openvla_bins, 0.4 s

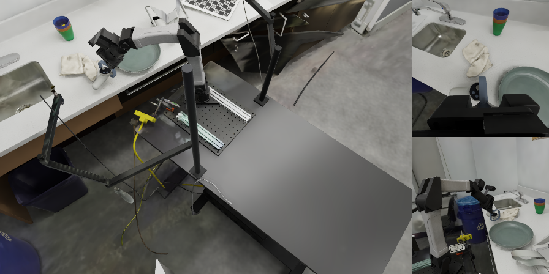R -432 -325 1389, -61 5 79, 49 -76 43, 16. Camera 1208, 2 -45 -89

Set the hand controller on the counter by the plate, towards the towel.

128 128 128 128 129 128 0
